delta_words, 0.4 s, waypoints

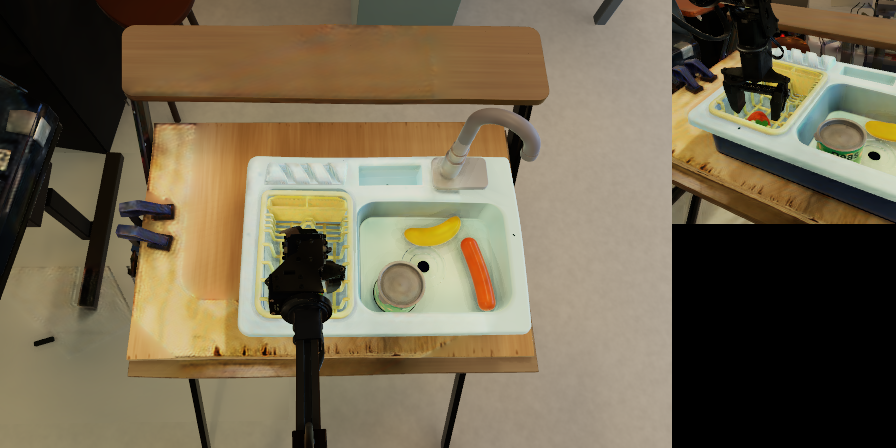R -14 708 167, 0 100 1, -98 0 -18, 51. Camera 766, 3 94 34, 100 -4 0

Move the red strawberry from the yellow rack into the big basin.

R right 1 down 26 near 1 tipaway 0
